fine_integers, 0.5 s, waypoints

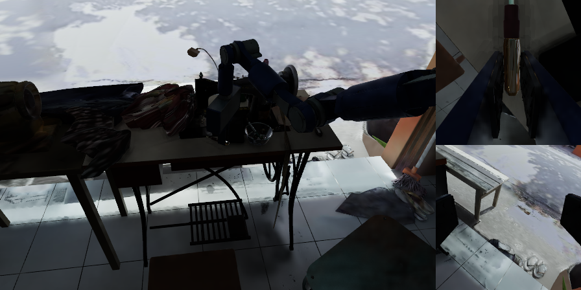R 391 -402 125, 93 -1 -36, 10 -95 29, 86. L 587 346 39, 6 -2 -100, 49 -87 4, 12. Camera -26 785 659, 63 -43 -65, -56 -83 0
39055,-40199,12499,24223,3744,16624,8600,58708,34588,3918,30084,7861,810,1159

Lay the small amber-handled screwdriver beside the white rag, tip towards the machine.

39055,-40199,12499,24223,3744,16624,8600,57556,33585,7530,30079,7813,887,89
